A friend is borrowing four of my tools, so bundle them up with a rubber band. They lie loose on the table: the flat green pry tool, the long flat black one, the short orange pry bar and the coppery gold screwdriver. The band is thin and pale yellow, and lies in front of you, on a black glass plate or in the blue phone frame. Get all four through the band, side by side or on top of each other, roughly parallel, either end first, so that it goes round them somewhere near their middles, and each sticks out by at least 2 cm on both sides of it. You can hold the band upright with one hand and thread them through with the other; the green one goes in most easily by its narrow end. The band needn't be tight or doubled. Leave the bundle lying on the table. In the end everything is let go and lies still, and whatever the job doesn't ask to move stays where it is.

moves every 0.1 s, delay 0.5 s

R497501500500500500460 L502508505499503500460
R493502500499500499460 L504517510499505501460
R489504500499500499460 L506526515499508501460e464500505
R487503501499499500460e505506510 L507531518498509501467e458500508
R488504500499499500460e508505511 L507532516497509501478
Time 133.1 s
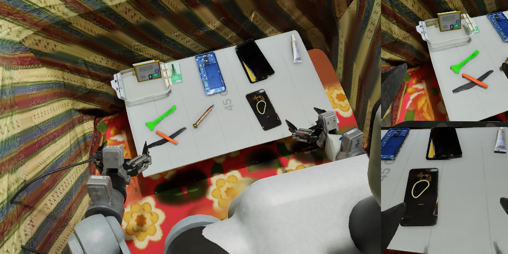C573 R577745338465556575592504540102e642671205 L452709305501559581600497501102e493670166

R487505500499499499463 L507531517498509500489
R484506499498499499479 L507531518498510500500
R483506500498499499491 L506533518498510501500
R489503500 L504521511499505501500
R488504500499500499500e504507510 L504521511498506501500
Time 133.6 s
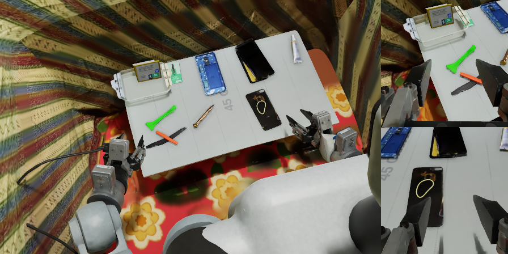C573 R573746339465557574591503540035e641674207 L455721312510561579599499488043e480671170

R484506500e503510513 L507526516498510501500e467503522
R479507499498499499500 L506531519498512501500e463505528
R478509499497499499500 L506533518497514502500
R476509501498499499500 L506532518496515502500
R482507501e500511515 L502520513497510502500
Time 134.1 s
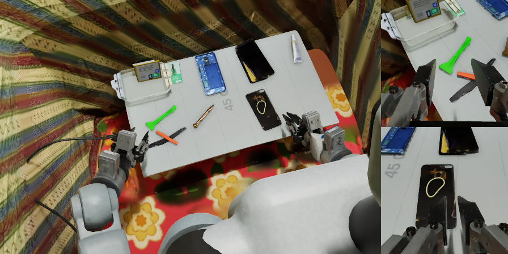C573 R568749338467560573592502540014e640678211 L458734319520563575597499474040e466675179

R488510503499499499500e504510517 L502518511497511502500
R491512505 L505517511497514502500
R492510504 L500513511498510502500
R495509503 L501512508498509501500
R497507504e506505514 L502512507498509501500
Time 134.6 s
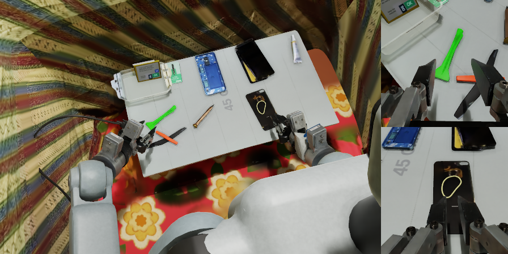C573 R557753338467563570591502541014e637684216 L462748328536568564587500451040e450677194

R498507504e509504515 L499510508498508501500
R498505503 L500508506499506501500
R498503501 L499507504500503501500
R498502501 L500507501
R499502501 L500507500499501500500
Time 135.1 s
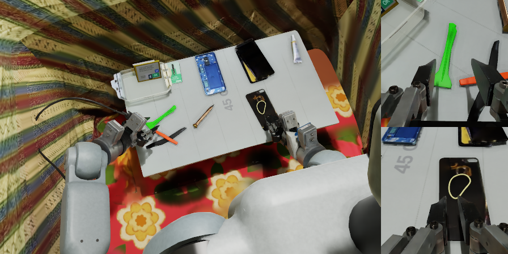C573 R555757340467563570591502541014e637687220 L463754332545570555577500437040e443678204

R499502501e506502509 L500507501
R498502501e507501510 L499506502
R498501501 L500505501
L500502500
hold
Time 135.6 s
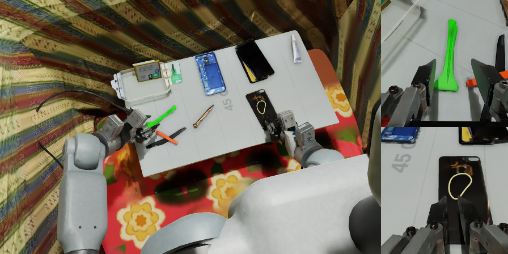C573 R555759341467563570591501542014e639688224 L463757334548571551573500432040e441679210

hold
hold
R497501507499501500500 L502505504
R494503514 L503509506
R495501512 L503507505
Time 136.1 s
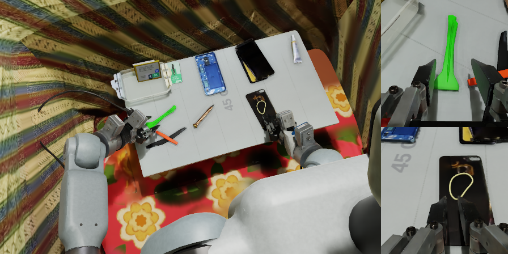C573 R554759341467563570591501542014e640688226 L463759334548571551573499432040e442680211

R497506507 L501506504
R497509505e502505512 L501507504
R496509506e502505514 L503507503
R497507506 L502506502
R498506503 L501504502
R498505502 L501505502
R498506501 L501505502
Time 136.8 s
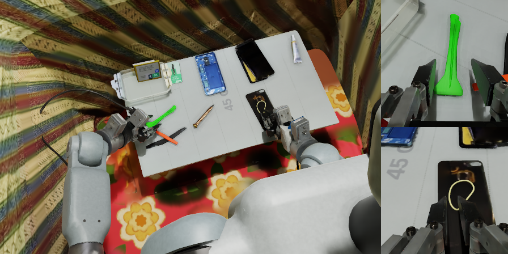C573 R552762346467564570591502541014e638691230 L464762336548571551573500432040e442682213

R498506501 L501505501
R498506501e503501508 L500504501
R498503501e504501507 L500502501
hold
hold
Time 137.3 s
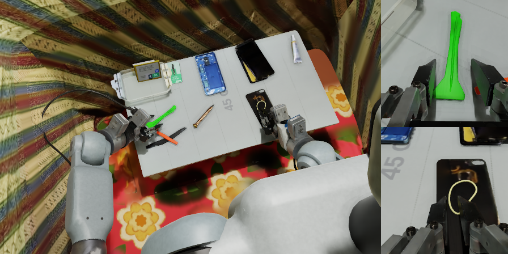C573 R552764348468564570591501541014e638693233 L465765337548571551573499432040e443683215

hold
R499501500
R499502500
hold
R500502499
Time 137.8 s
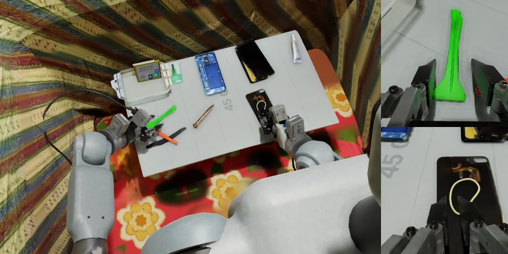C573 R551766348467564570591502541014e639693235 L465765337548571551573500432040e444684215

R500502499
R500502499
R500502499
R500501499
R501501499
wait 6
R500501499500500500486 L500500500500501500460
R500501499500500500486 L500500500500501500460
R501501499500500500492 L500500500500500500471
L500501499500500500472
L500500499500500500472
L500500499500500500472
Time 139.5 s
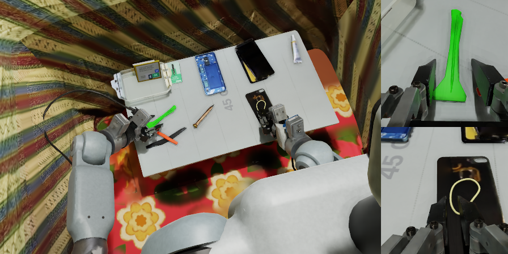C573 R551766348467564570591502541008e639693235 L465766337548571551573500432029e444684215

R498492500498501502499 L501497499
R496485499496501505499 L502494500
R491475500492501509499 L503490500
R488467503491501512499 L503486500
R487471506491501514499e505501509 L508485498500501500490
R486482505490502515499e506502513 L513485498501502500490
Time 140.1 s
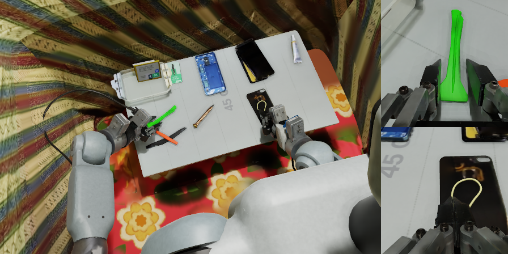C573 R551766348467565569591503541002e639693235 L466765337548572551573499432029e443684215

R487489505490501513499 L520490496501503500490
R486489505490501513499 L523495495500503500490
R487491505490502514499e505502516 L526499494500503500490
R487492505490502514499e510501520 L528500494501503499490
R489494504490501512499 L529500493501503499490
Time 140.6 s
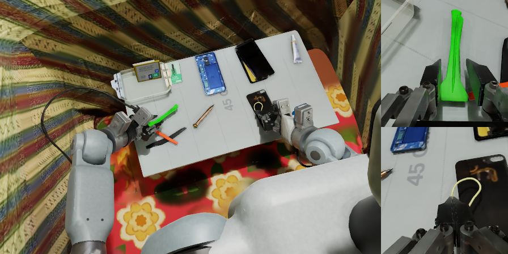C573 R546759344455570555589529536002e640693236 L469760337549572550572500431029e443683213

R486493503489501513499 L528499494500503499490
R487493505489502514499e505501518 L528499494500503499490
R487493505489502514499e511499522 L527499494501503500490
R489495503490501512499 L527500493500503500490
R486495501489501513499 L528499493500503499490
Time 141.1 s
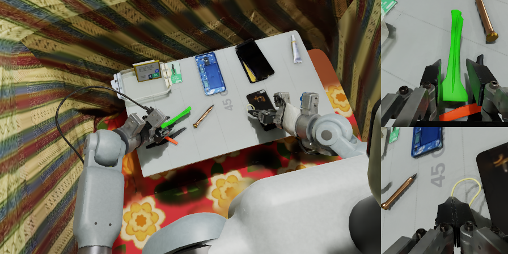C573 R538757342437568539578558523002e642694244 L482759334551571548568500427029e445683211

R487495502489502513499e505500518 L527499494
R488494504489502513499e510498523 L525501494500503499490
R493497503494500507499 L516500496
R491497502494500508499 L512502497
R487494501492501511499e506498518 L512503496
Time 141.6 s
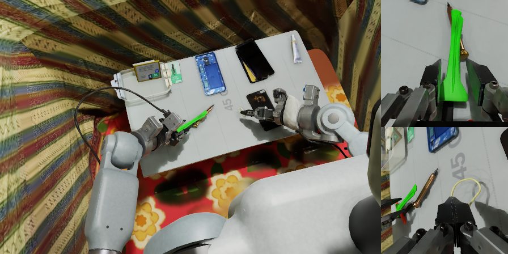C573 R532756341424559527563577508002e643695249 L493759331554571546565500424029e447684209

R491496503494501508499e511495521 L512503495
R493500502495500505499 L508503496
R490499501495501507499 L505503498
R489499501495501507499e505497518 L506503497500501500490
R492500501497500504499e511493522 L505502497
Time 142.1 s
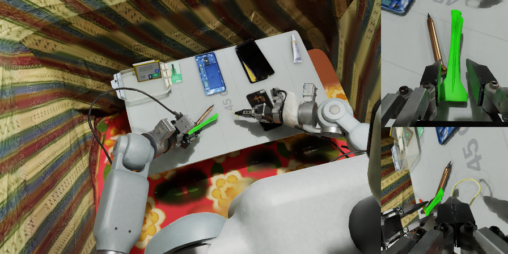C573 R527754341414547520547588491002e645694256 L501760329555570545563500423029e449686209

R495501502499499502499 L504501498
R493500501499500503499 L503501499
R493501501499500503499e505496516 L503501499
R492500501499500503499e508493521 L503501499
R496500503 L502501499
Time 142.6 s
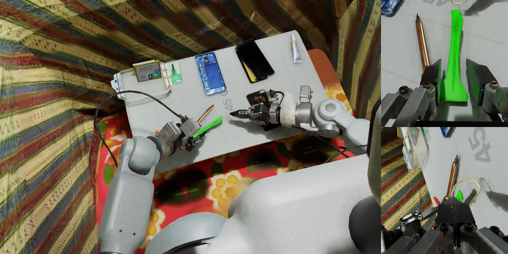C573 R524755340410541516538591482002e648693264 L504761327555571544563500422029e450686208

R496498502
R497496502
R498496503
R498496503
R498497502
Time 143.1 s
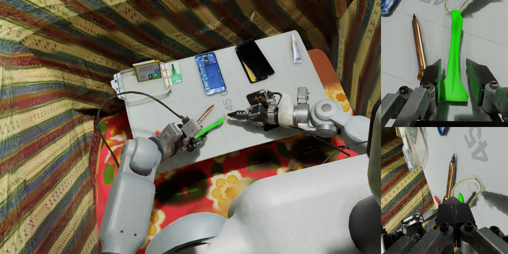C573 R522757340409538515535591480002e650691270 L504762327555571544563500422029e451686208

R498497501
R498498500
hold
hold
hold
hold
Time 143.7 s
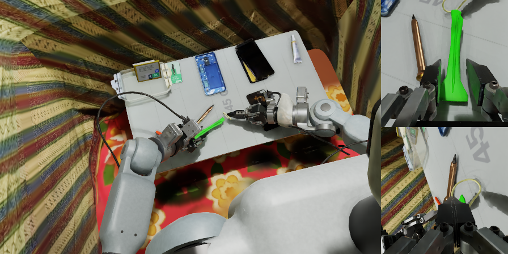C573 R522756340409538515535592480002e650691270 L505762327556570544563500422029e451686208

R500502500 L501500501500497500490
R500504500 L502501502500494500490
R500503500e507493514 L507501504501495499490
R500502500e510490517 L510500508501496499490
R502502500 L517499513501498499490
L521498516501499498490
R501501499 L516498514
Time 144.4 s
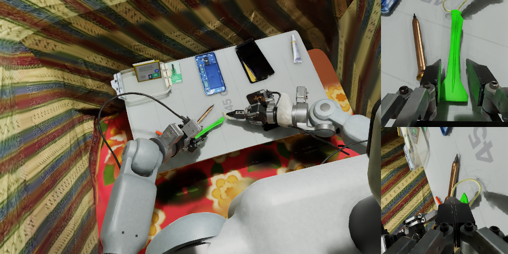C573 R521756340409538516535592480002e651690272 L506762328553570547566500425029e453688207

R499500497e507492512 L514497512502500498490
R497500494e508491515 L516496512
R496500490 L518495512502501498490
R494499487 L517494511502501497490
R493499486498498501499 L517492510502501497490
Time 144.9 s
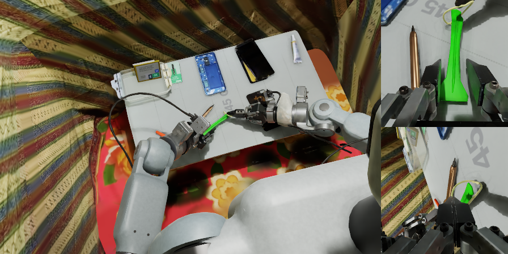C573 R522757342409539517535592481002e653688276 L511763332552570549569499427029e457691208

R492499485498497501499e502496508 L514492508502501497490
R491499484498497501499e503495510 L513494506
R492500484498497501499 L511497506
R493501484498497501499 L511499506
R493502483498497501499 L510501506
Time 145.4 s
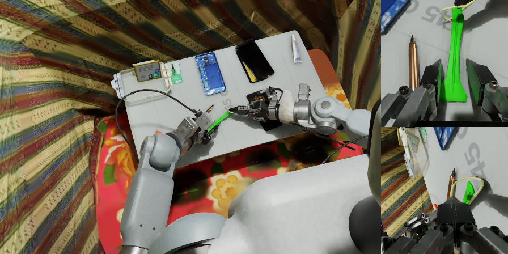C573 R524757345410539519536591481002e655686280 L515764336553569550569500428028e460693212

R493502483498497501499 L509502504
R494502484498498501499e501497505 L508502502
R498501495e502497505 L502502500
R502500504
R502500504
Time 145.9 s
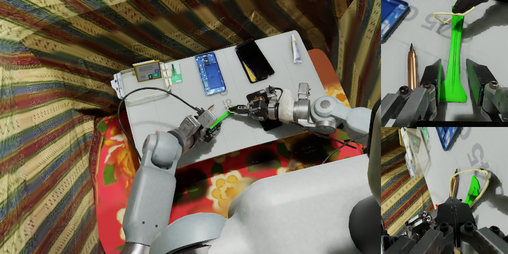C573 R523756343409539517535592481002e656685282 L517764338554567551568500427028e461694213

hold
hold
hold
hold
hold
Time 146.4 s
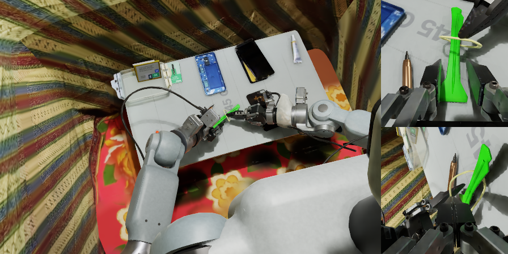C573 R521757340409538515535592480002e656684283 L519764338555566551568499427028e462695214

hold
hold
hold
hold
R500500500500500500509 L500500500500500500514
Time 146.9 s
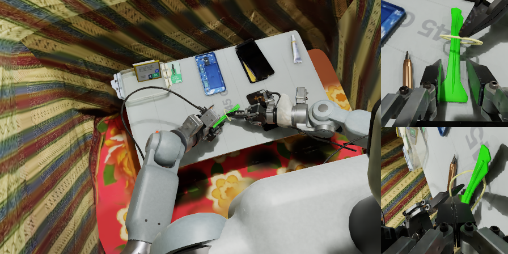C573 R522757340409538516535592480002e656684283 L519764338555566551568499427028e462695214

L500500500500500500508
L500500500500500500506
L501497501
L501497501
L501498501
R502499502 L497490498500502501500
R504500504 L494481495500503501500
R506501504 L482479494500508503500
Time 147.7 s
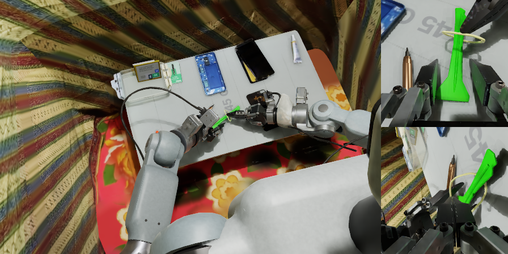C573 R522757340409538516535592480002e656684283 L518765338555567550568499427036e461695214

R506501505 L473483492499513504500
R504501504e503495508 L463490496500516506500
R502500503e503494509 L462495497500517506500
R501502500 L461500495498517507500
R501501499 L461500496498517507500
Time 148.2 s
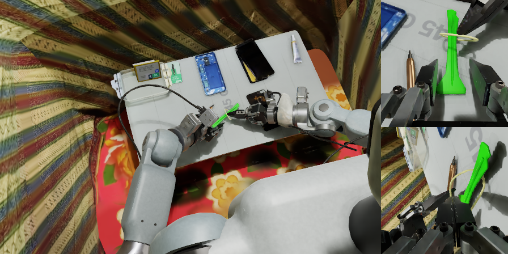C573 R523757341409538516535592480002e656683284 L516760335557568546563499423036e456692215

L461499496499517507500
L461500496499516507500
L461500495498517506500
Re501496506 L461500496498517506500
Re502496507 L460500497499516507500e481479526
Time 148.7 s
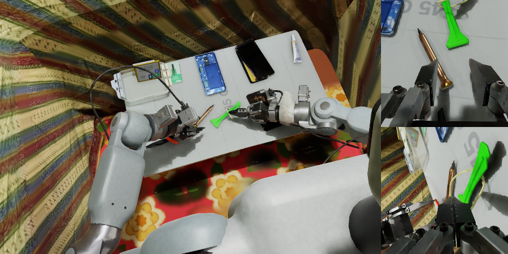C573 R524757342409538516535592480002e657682286 L497757331561576524533503406036e441684226

L465499496499515506500e481477524
L476500497499510504500
L482501498499507503500
L483502496499507503500e490486512
L483502499499506502500e488482513
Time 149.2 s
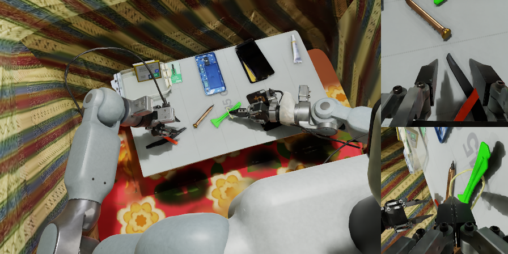C573 R524757342409538516535592480002e657681287 L478756328556582504503503400036e433677237

L484502498499505502500
Re501496507 L488502498500504502500
Re501496507 L493501499
L494501500500502501500e492486507
L494501499e491484509
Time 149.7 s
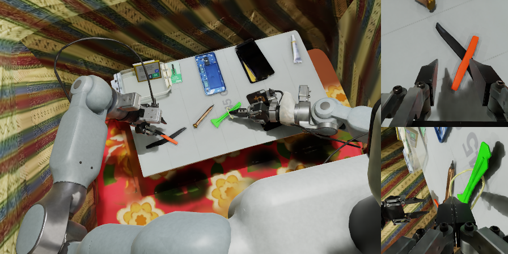C573 R524757342409538516535592480002e658681288 L469757326552585495489501401036e427670244

L491501499499502501500
L493502498
L494502500500502501500
L496502500e495489507
Le495489506
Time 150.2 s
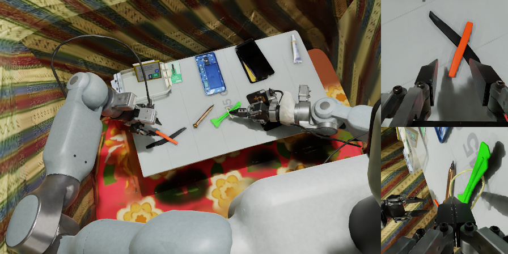C573 R524757342409538516535592480002e658680289 L466758326550586493484501401036e425665247

L497500499
hold
hold
hold
hold
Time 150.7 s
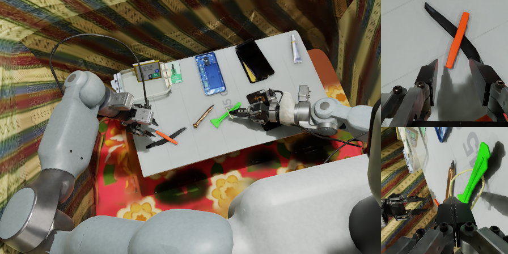C573 R524757342409538516535592480002e658680289 L464758325549587491482500402036e423662249

hold
hold
hold
L503505501500500500487
L505510501500500500487
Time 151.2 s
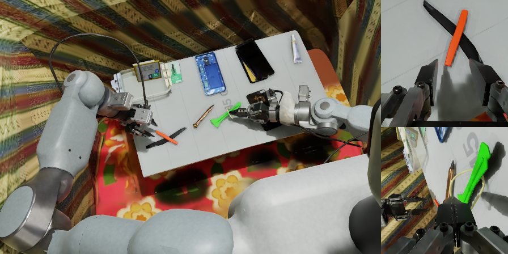C573 R524757342409538516535592480002e658680289 L463758325549587491482500402036e423662249

L506512500500500500490
L504511498
L502507498e498494506
L502506499e497492507
L500505499
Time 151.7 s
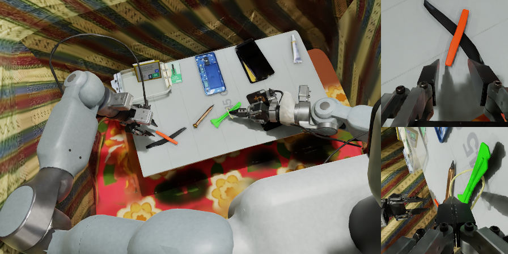C573 R524757342409538516535592480002e658680289 L464760326549587492482501402026e423661249

L501506499
L502507499
L502507499
L502505498
L501503499e499497504
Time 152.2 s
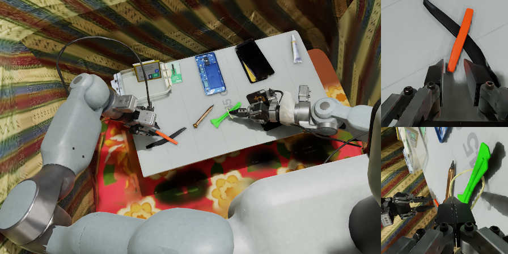C573 R524757342409538516535592480002e658680289 L466763326549587492482501402023e423661251

L501502499e499497504
hold
hold
hold
hold
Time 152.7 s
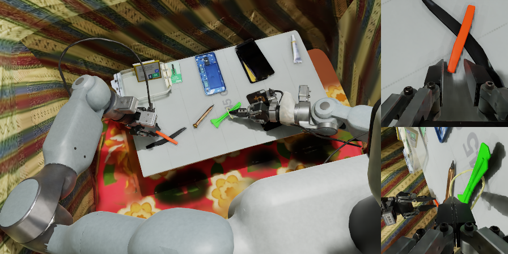C573 R524757342409538516535592480002e658680289 L466765326550586492482501402023e423661252

L500500500500500500477
L500500500499500500477
L500500500499500500486
L501500501500500500493
L501500500500500500493
L501500499500500500493
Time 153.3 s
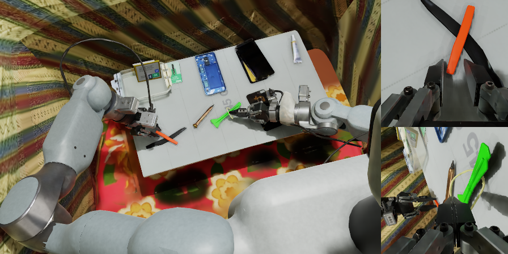C573 R524757342409538516535592480002e658680289 L466765325549587492482500402011e423661252

L502491500
L504482500
L517480505500498499493
L530484508501496499493
L531489507
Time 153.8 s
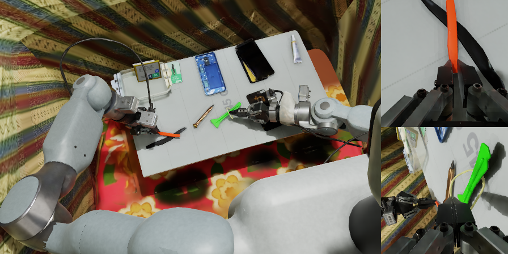C573 R524757342409538516535592480002e658680289 L466765326549587492482500402007e423661252

L533494505501497499493
L535498507500494500493
L539498505500495499493
L537499505500490499493
L534500505500485499493
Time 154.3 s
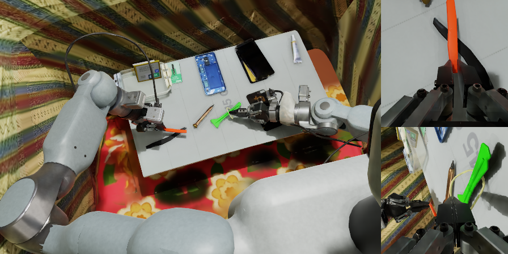C573 R524757342409538516535592480002e658680289 L475758327550586493486500401007e422660251

L530500503500483499493
L526500502501483499493
L522500501500483499493
L521500500500484499493
L514499501500490499493
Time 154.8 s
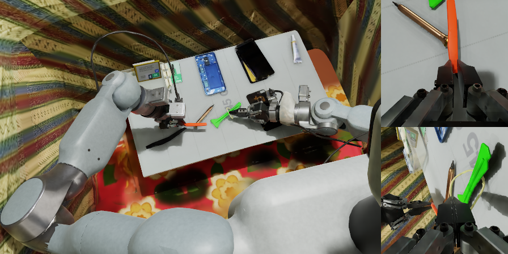C573 R524757342409538516535592480002e658680289 L491758331550586503505500400007e424663251

L513501500500493499493
L511502504501492499493
L513503500500493499493
L510502500500494499493
L506500501500497499493
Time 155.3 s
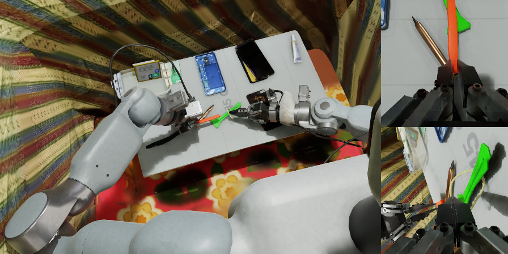C573 R524757342409538516535592480002e658680289 L501759332549586516532500405007e425666245

L504502501500498500493
L504503502500497500493
L506504501
L506504501500498500493
L503503502
